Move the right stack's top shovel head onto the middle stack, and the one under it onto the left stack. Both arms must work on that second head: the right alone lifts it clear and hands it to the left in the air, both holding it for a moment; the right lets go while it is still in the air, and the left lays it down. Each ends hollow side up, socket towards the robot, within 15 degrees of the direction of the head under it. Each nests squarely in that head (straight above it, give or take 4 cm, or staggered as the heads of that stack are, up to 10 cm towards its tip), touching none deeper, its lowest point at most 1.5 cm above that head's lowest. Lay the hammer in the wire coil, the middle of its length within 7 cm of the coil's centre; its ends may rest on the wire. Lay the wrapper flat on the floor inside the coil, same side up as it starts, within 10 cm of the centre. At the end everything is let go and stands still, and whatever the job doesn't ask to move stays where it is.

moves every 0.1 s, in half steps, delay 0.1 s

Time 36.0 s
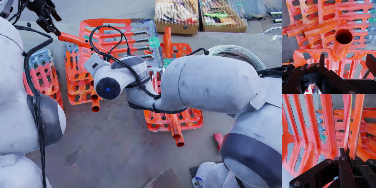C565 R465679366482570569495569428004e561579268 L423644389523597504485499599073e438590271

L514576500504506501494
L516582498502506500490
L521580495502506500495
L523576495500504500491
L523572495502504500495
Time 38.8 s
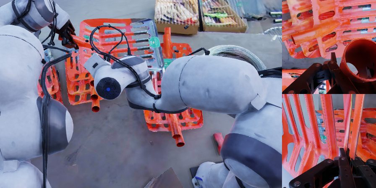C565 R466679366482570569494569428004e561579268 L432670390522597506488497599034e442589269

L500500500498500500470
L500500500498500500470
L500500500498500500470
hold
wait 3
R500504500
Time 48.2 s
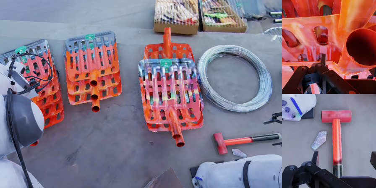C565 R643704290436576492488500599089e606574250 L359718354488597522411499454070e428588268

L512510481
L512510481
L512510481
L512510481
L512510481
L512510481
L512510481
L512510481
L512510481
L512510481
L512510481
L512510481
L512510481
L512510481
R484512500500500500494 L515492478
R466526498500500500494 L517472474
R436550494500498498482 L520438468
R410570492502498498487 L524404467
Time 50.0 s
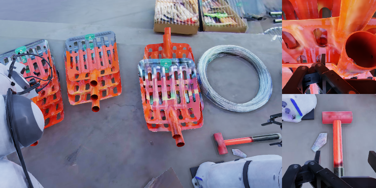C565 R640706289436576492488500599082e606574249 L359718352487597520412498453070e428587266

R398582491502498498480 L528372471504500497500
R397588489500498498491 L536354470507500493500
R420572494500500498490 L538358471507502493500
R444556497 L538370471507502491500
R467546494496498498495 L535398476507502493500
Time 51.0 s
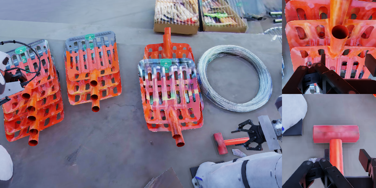C565 R615725289434575495489497599055e604575259 L362690345488598518412498453070e427576242

R489538478493496493500 L516480504
R480542481495496493500 L514478504506502497500
R477544479495496495500 L510478503506502497500
R477544475495496495500 L508484501
R489536474495494495500 L506490499
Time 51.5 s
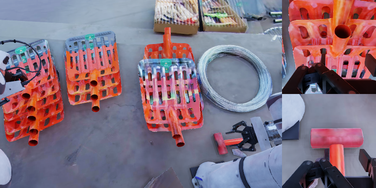C565 R610730289434575495489497599055e601576267 L364687345489597520412500453070e427575241

R501526474495494493500 L504498499
R509518479495496493500
R510512485497498496500
R507510489 L498504504
R507510489 L496502503
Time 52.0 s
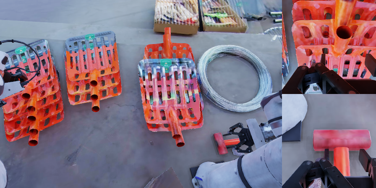C565 R609732287435576493487499599055e599577273 L365687345490597521412501453070e427575239

R507510489 L496502503
R505508489 L496502503
R503504492 L496502503
L496502503
L496502503
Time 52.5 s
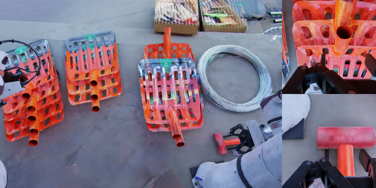C565 R610733285436576491486500599055e598577274 L365687345490597521412501453070e427575239

R499500504 L496502503
R499498504 L496502503
R499498504 L496502503
L496502503
L496502503
L496502503
L496502503
L496500501
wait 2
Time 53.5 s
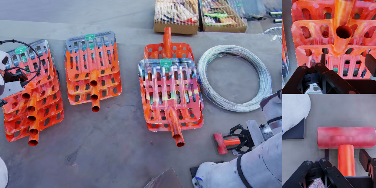C565 R610734286436576491486500599055e598578275 L364687345489597521411500453070e427575240

hold
hold
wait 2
R502498502500502500460
R502498502500502500460
R502498502500502500460
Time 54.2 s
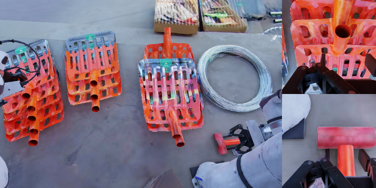C565 R610734286436576491486500599037e598577275 L364687345489597521412500453070e427575240

R500498502500502500463
R500500498500500500473
R500500498500500500473
R500500498500500500473
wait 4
R500492498
R500484498
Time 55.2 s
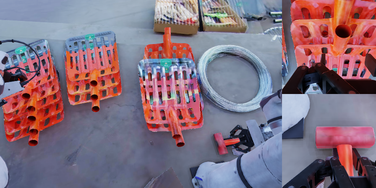C565 R610733286436577491486500599028e599577273 L364687345489597521412500453070e427575240

R498476500
R491470505
R480464514503504504490
R473460521507504509490
R472422531509506509490e558500249
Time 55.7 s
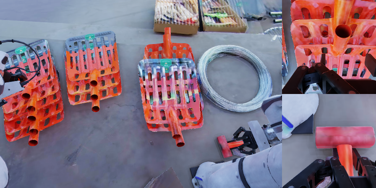C565 R614732282440579486484505599028e601575263 L364687345489597521412500453070e427575240

R473386535511506509490
R484358560513504508490e508524231
R495338588517502506490
R510360628516492502490
R521388652508480497490
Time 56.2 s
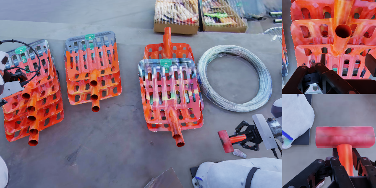C565 R611714291438578491484498599028e606575233 L364687345489597521412500453070e427575240

R529428669501470494490
R529456685493466493490
R530474689489460491490
R540488691489456489490
R548494694492456487490
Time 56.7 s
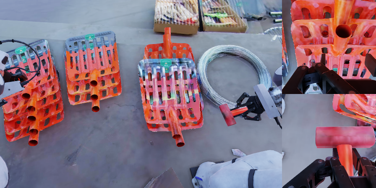C565 R614706322443581487470494595028e604576251 L364687345489597521412500453070e427575240

R547494698494456487490
R537494700495456489490
R525494699495458493490
R515500679496462499490
R510506657497468506490
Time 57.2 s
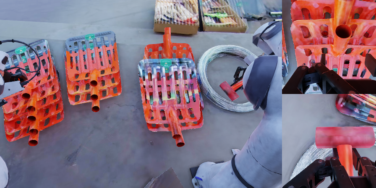C565 R623708356460588474449502586028e586586292 L364687345489597521412500453070e427575240

R503528617499474510490
R495546584498480512490
R486564547496486514490
R479576523496490516490
R472566513496492516490
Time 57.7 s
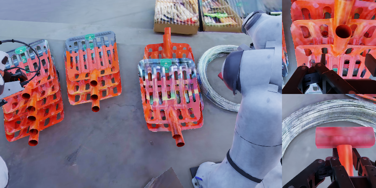C565 R627716371465589471442503581028e585599308 L364687345489597521412500453070e427575240

R472554511498494514490
R472540511500494514490e516526520
R470530512500494514490
R470524512502494514490
R470524510502496514490
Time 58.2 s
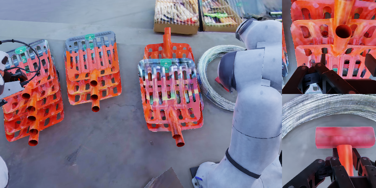C565 R628727371465589469441504580028e585605313 L364687345489597521412500453070e427575240

R471526508500496514490
R469530506500496516490
R469524506500494516490
R471516506500494514490
R471508506500494514490
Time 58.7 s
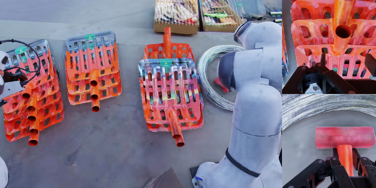C565 R628732371465589470441504580028e586607314 L364687345489597521412500453070e427575240

R469502508500496514490
R469502506500496514540
R469502506500496514540
R471502502498496514540
R482508500499498510532
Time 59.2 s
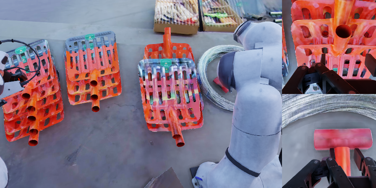C565 R625730373462587470439501580050e586607314 L364687345489597521412500453070e427575240

R489518491497500506520
R496524487498500502508
R500522488
R501518490
R501514492
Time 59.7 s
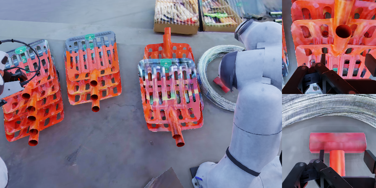C565 R624731373459586469439499579070e588608315 L364687345489597521412500453070e427575240

R501508494
R500504498
R500504498
R500504498
hold
hold
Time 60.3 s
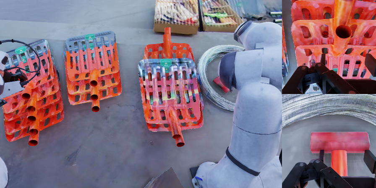C565 R624732372460586469439500579071e587608315 L364687345489597521412500453070e427575240

hold
R499498496
R499498496
R499498496
R499498496
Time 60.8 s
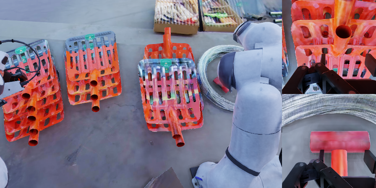C565 R624732372460587470439500579071e587608315 L364687345489597521412500453070e427575240

R499498496
R497498496
R497498496
R497498496
R497498496
R497498496
R499478496
R499458496
R499416492
R502378488500502502500
R517356462502512500500
R529346435500520500500
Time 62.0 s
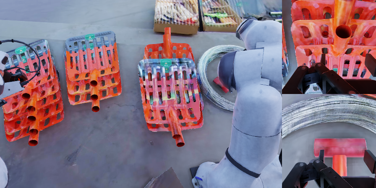C565 R624722370458585468439500579071e587603310 L364687345489597521412500453070e427575240

R540378394500532500500
R545412367500540502500e545388373
R546452349499544504500e551400371
R546478345500546502500
R546494347500546502500
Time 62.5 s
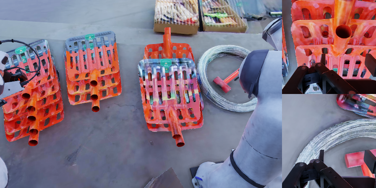C565 R631708345448582476458500591071e591587294 L364687345489597521412500453070e427575240

R545498351500546500500
R543502356502548498500
R542502360502548498500
R538504362504550499500
R536506363504550499500
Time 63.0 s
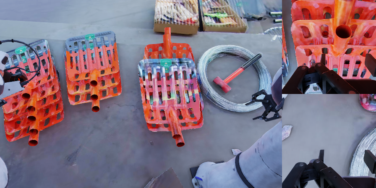C565 R636712312439579489484502599071e599579276 L364687345489597521412500453070e427575240

R535510365506552499494
R535512369506554499494
R536514378506552497492
R539516384506550497500
R545514403505544495500e513496413
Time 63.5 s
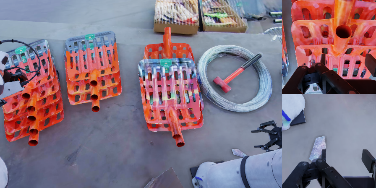C565 R634718285434575506510502599063e605575258 L364687345489597521412500453070e427575240

R551514416503538492500
R557510435500526488500
R559508449498518488500e504500502
R561504467496510485500e503500508
R561502478496504485500
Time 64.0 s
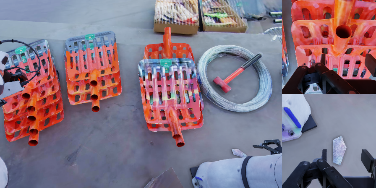C565 R632721271434572522531500595062e607574249 L364687345489597521412500453070e427575240

R563500484494502485500e502502516
R562500488494502485500
R562500488494500485500e502502518
R562500488494500485500e502502518
R554498489495500489500
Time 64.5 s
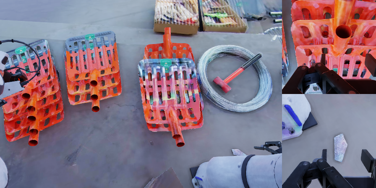C565 R635721271437574522532499595062e607574249 L364687345489597521412500453070e427575240

R541494491495500493500
R527496493e502500516
R510498497
hold
R494498499
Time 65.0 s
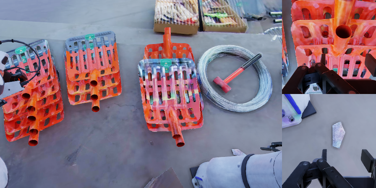C565 R641721269440577519531500595062e607575251 L364687345489597521412500453070e427575240

R494496501
R496496503
R497496506
R497496506
R499498506
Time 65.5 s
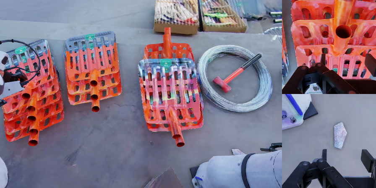C565 R640721269439577520532501595062e608575252 L364687345489597521412500453070e427575240

R499498506
R499498506
R499498506
R480506512504500502500
R461516519505500505500
R432530526505500511493
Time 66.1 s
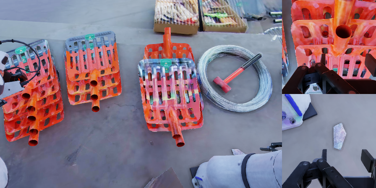C565 R639721270438576521532500595062e608575253 L364687345489597521412500453070e427575240

R408544524504498513493
R408554512500496514492
R418560497495494511500
R443558485491494507500
R463550477491494505500
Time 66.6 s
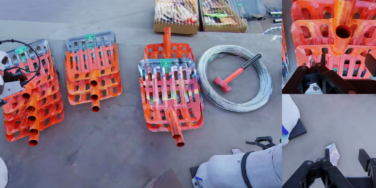C565 R626726279433570526533496594054e609577262 L364687345489597521412500453070e427575240

R477544475492496503500
R485540476494498503500
R493536479
R497536479
R499528480
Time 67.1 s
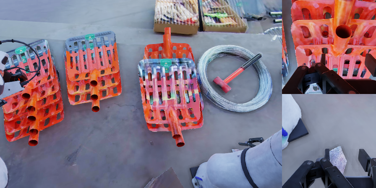C565 R623732278432569525532498595054e612580273 L364687345489597521412500453070e427575240

R501522480494496499500
R500516482
R500512484
R498512486
R498512486
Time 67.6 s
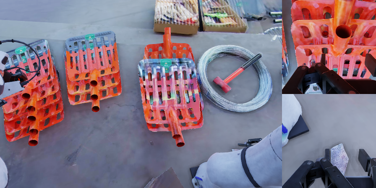C565 R623734277432569524532498595054e613582277 L364687345489597521412500453070e427575240

R498510486
R498510488
R499506492
R501504496
hold
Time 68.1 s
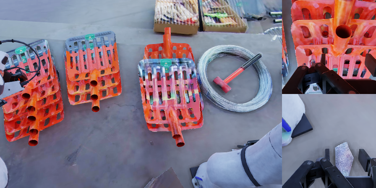C565 R622735275432569522531500595054e614583279 L364687345489597521412500453070e427575240

hold
hold
hold
hold
hold
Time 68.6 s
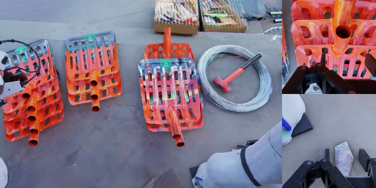C565 R623735275431570522530500595054e614583279 L364687345489597521412500453070e427575240

hold
R500498500500502500460
R500498500500502500460
R500498500500502500460
R500498500500502500465
R500498500500502500470
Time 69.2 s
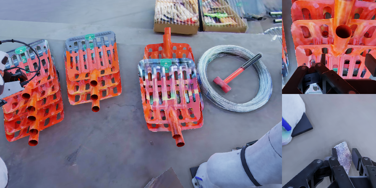C565 R623735275432570522530500595030e614583279 L364687345489597521412500453070e427575240

R500498500500502500471
R500498500500502500471
R500498500500502500471
R498500502
hold
R496500503
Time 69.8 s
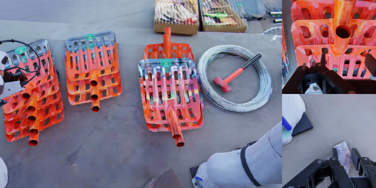C565 R623735275432570522531500595029e613582277 L364687345489597521412500453070e427575240

R496500503
R508482499
R521466495
R546432490
R566404490
R580386518506496503490
R587380545508494503490
R579400593506488503490
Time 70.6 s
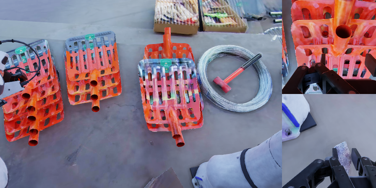C565 R634722274432570522531500595029e610578269 L364687345489597521412500453070e427575240

R573422624500482502490
R558452645496476501490
R548474659492474501490
R540492662490474503490
R534504660488474502490
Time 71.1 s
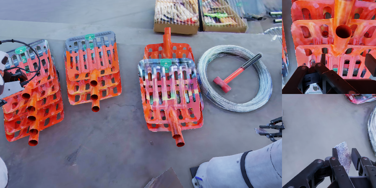C565 R644710303431569521523494597029e608578270 L364687345489597521412500453070e427575240

R530510659486474502490
R526510661488474502490
R517508664490474503490e517574621
R513506667489476505490e518578609
R507506668491478505490
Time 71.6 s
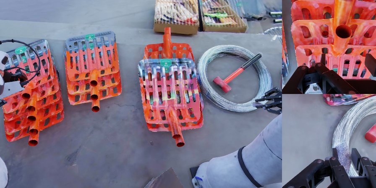C565 R646709336430571509509496599029e607587289 L364687345489597521412500453070e427575240

R505508666493478505490
R505530646493480505490
R506550628491482507490
R505586585491486507490
R506614551491490509490
